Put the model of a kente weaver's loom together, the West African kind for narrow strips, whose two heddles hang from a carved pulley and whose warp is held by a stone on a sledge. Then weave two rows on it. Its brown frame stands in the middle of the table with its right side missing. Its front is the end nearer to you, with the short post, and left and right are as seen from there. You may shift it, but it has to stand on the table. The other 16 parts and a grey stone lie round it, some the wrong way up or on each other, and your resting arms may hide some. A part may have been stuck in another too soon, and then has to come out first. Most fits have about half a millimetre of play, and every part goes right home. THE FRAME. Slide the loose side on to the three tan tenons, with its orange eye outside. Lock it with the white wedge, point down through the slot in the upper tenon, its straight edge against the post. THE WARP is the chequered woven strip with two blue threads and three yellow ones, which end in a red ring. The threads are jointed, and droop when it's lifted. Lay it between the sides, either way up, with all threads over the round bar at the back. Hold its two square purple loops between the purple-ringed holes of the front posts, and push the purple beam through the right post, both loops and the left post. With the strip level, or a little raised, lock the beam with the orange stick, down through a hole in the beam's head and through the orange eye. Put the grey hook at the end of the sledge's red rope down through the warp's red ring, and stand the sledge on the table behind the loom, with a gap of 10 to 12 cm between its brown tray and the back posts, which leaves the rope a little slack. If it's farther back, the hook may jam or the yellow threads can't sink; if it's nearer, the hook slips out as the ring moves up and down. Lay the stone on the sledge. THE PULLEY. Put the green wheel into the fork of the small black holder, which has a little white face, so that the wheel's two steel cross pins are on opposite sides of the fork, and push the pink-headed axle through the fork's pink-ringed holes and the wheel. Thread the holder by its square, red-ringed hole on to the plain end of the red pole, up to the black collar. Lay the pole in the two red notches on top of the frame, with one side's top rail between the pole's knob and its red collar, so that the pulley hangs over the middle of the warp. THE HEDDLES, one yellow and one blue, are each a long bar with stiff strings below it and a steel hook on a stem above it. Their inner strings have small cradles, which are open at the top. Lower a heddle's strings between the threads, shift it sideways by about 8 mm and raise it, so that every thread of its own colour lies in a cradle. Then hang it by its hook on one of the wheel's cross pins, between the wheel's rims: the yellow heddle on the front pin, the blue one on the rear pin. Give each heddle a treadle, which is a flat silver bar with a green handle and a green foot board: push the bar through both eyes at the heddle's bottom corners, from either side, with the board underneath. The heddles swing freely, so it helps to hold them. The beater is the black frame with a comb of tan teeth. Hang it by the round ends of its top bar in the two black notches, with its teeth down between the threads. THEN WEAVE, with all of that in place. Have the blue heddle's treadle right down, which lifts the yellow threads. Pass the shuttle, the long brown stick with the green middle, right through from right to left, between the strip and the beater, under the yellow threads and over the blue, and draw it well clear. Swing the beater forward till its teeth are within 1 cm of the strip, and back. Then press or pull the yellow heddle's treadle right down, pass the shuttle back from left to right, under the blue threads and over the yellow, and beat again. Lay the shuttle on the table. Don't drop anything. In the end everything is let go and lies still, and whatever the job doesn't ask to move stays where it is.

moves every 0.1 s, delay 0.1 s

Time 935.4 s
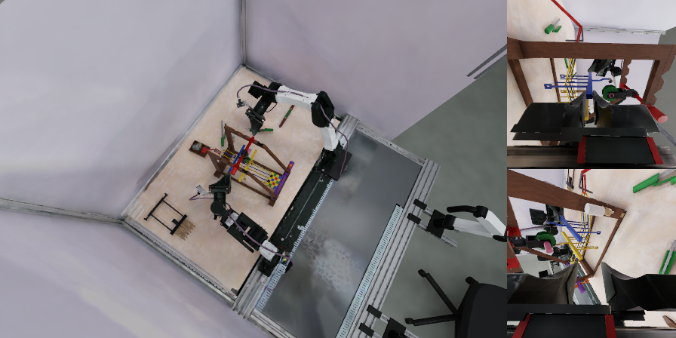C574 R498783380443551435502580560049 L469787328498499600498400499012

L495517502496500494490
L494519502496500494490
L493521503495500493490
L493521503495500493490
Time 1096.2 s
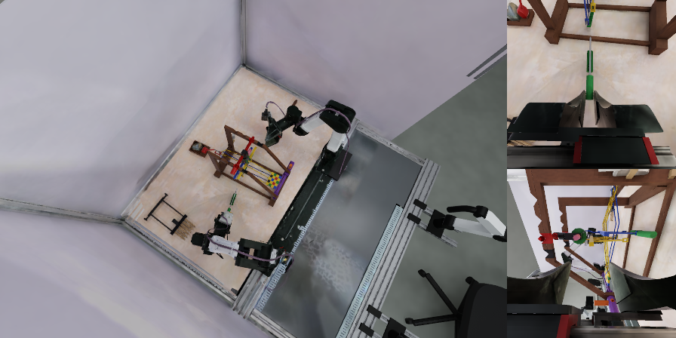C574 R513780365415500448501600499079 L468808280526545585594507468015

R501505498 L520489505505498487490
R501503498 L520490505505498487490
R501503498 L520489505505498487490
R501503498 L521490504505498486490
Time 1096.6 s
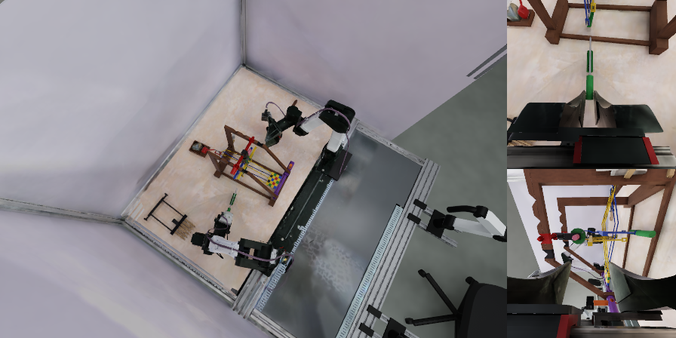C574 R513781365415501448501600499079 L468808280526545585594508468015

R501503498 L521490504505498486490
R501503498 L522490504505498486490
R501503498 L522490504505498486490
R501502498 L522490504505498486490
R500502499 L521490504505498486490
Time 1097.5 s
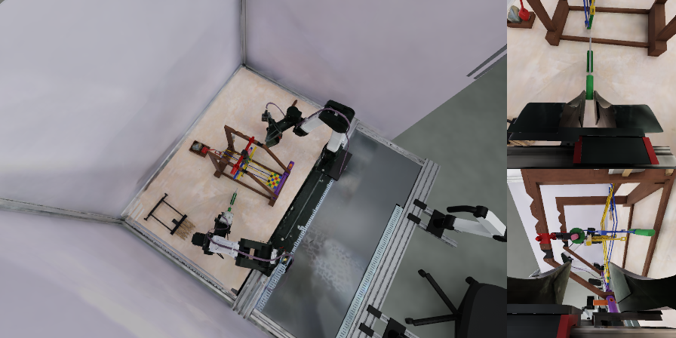C574 R513781365415501448502600499079 L469808281526544586594507468015

L518491503504499488490
L517491503503499488490
L516492503503498488490
L516492503503498488490
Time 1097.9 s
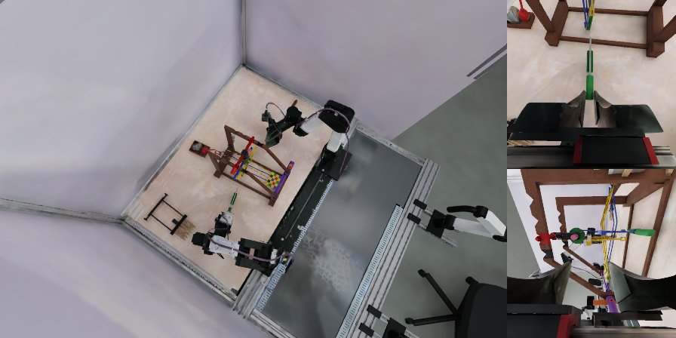C574 R513781365415501448502600499079 L469807281527543586594506468015

L516492503503499488490
L516492503503499489490
L516492503503499489490
L516492503503499489490
L516492503503499489490
L516492502503499489490
L515493502503499489490
L513494501502499491490
L510496500501499493490
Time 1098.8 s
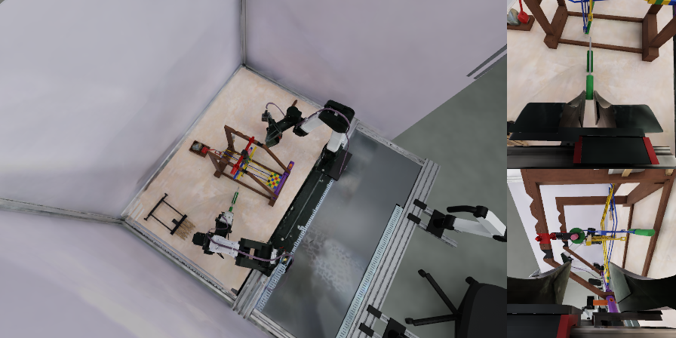C574 R513781365415501448502600499079 L471806282528541587595503468015

L509497500501499494490
L509497500501499494490
L509497500501499494490
L508497500500499494490
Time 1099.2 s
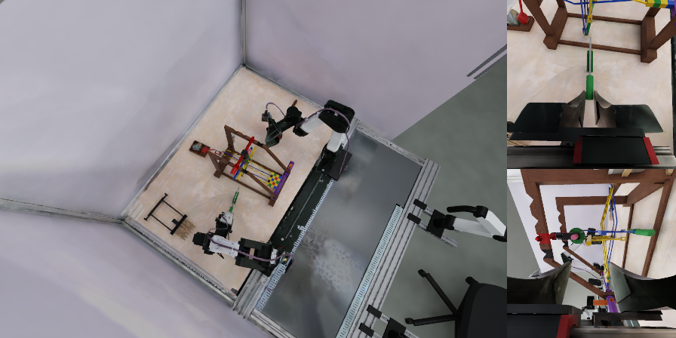C574 R513781365415501448502600499079 L471806282528540587595502468015

L508497500500499494490
L508497500500499494490
L508497500500499495490
L507497500500499495490
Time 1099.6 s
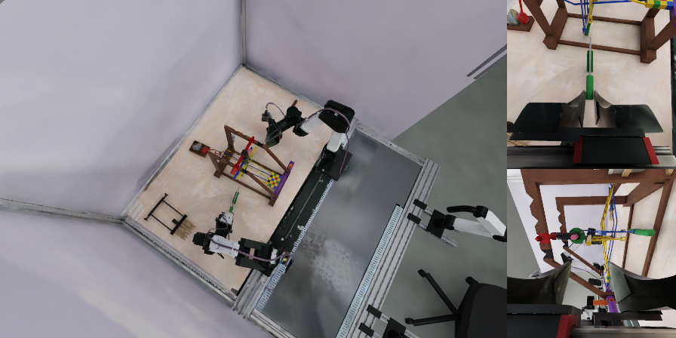C574 R513781365415501448502600499079 L471806282528540587595502468015

L507498500500499495490
L507498500500499495490
L507498500501500495490
L506498500501500495490
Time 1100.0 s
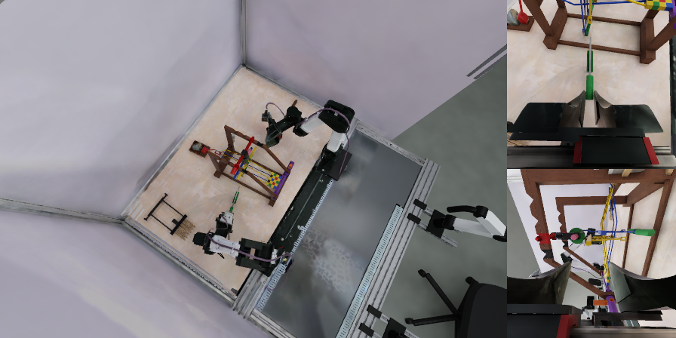C574 R513781365415501448502600499079 L471806282528540587595501469015

L506498500501500495490
L506498500501500495490
L505498500501500496490
L505499500501500496490
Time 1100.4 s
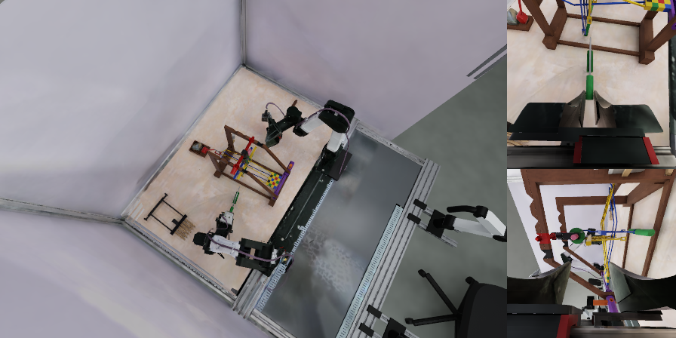C574 R513781365415501448502600499079 L472806282528539587595501469015

L505499500501500496490
L505499500501500496490
L505499500501500496490
L505499500501500496490
L504499500500500496490
L503500500
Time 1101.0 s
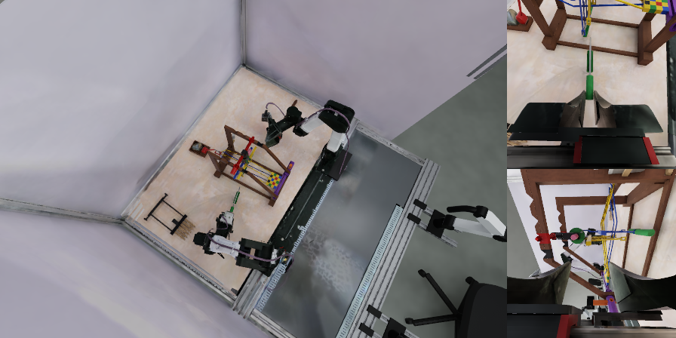C574 R513781365415501448502600499079 L472805282529539588595500469015

hold
hold
hold
hold
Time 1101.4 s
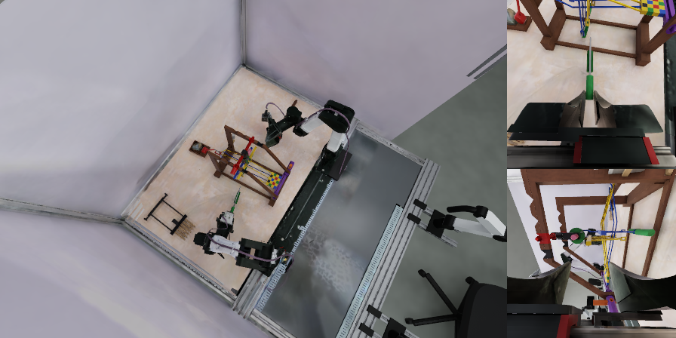C574 R513781365415501448502600499079 L473805282530538588595498469015

R495499497501500501460 L499501504501500500490
R489499493501500501460 L498501508501501501490
R483498491501500502464 L496501511501502502490
R479497493502501503490 L494501513501503502490
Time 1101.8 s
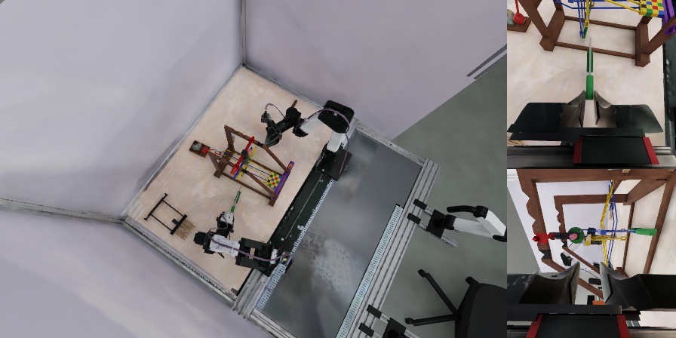C574 R512782363416501446503600498039 L474805283531538587595498468015

R478495495503502504494 L492501514501502502490
R478494496503503504500 L489500514501502503490
R480494496503502505500 L489499514502501503490
R481495497503502504500 L488498512502501503490
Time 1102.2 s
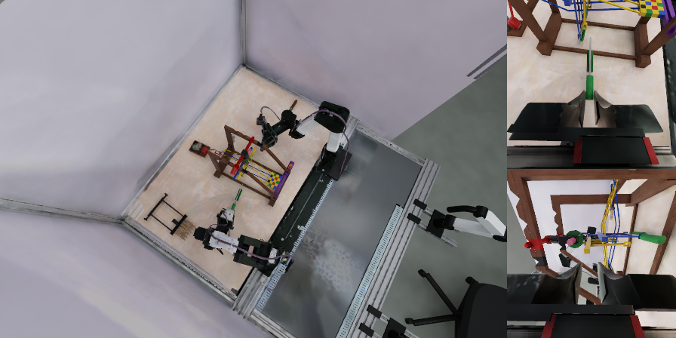C574 R507782359416501446501600499032 L474806286534537586593499464015

R484496499503502504500 L489499511502501503490
R488495501502503504500 L490498508
R489495501502502504500 L491498507
R489496500502502503500 L491498507
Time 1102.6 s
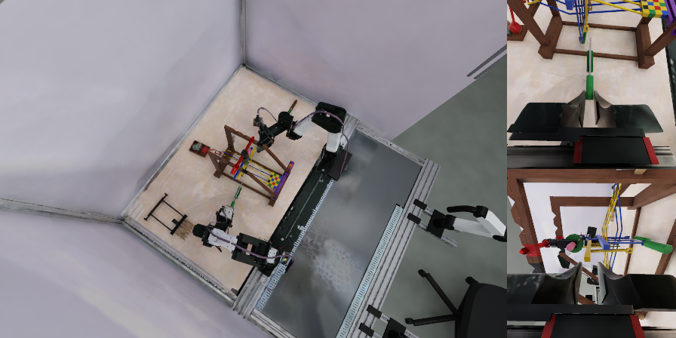C574 R503782358416500446500600500032 L473806289535537586592500462015

R488495499502502503500 L491498508501500502490
R488494498503502504500 L491498509
R490496500502502503500 L491498508501500503490
R492497502502502503500 L491498506
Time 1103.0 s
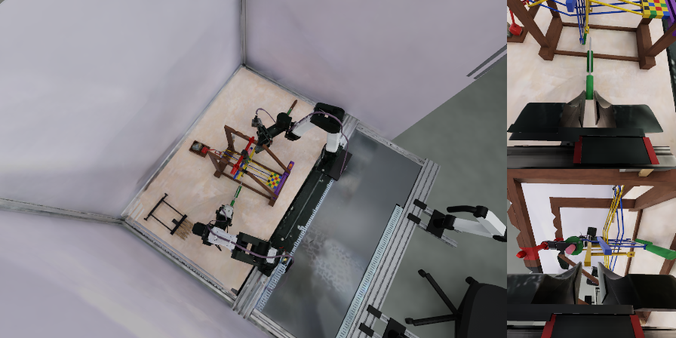C574 R501782356416499446499600500032 L472806290536537586592500461015

R494497503502501503500 L492498504
R495495503502501503500 L492498503
R496494503503501503500 L492498503
R497494502502501503500 L493498503
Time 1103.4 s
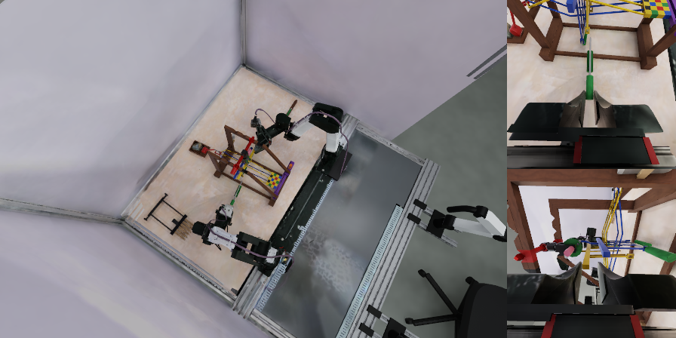C574 R500782356416500446499600500032 L472806291536537586592501461015

R497495502502501503500 L493498503
R497495502502501503500 L493498503
R497494502502501503500 L493498503
R497495502502501503500 L493498503
R497494502502501503500 L494498503
R497495502502501503500 L495498502
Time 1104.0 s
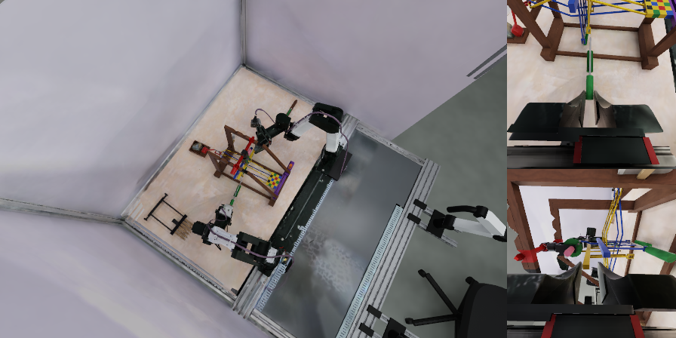C574 R500782356416499446499600500032 L471806291535537586592502461015

R497495503502501503500 L497499501
R497495502502501503500
R497494502502501503500
R497494502502501503500
R497495502502501503500
R497495502502501503500
R497494502502501503500
R497495502502501503500
R497495502502501503500
R497495502502501503500
R497494502502501503500
R497494502502501503500
R497495502502501503500
R498495502502501503500
R498495502502501503500
R498495502502501503500
R498495502502501502500
R498496502502501502500
R498496502502501502500
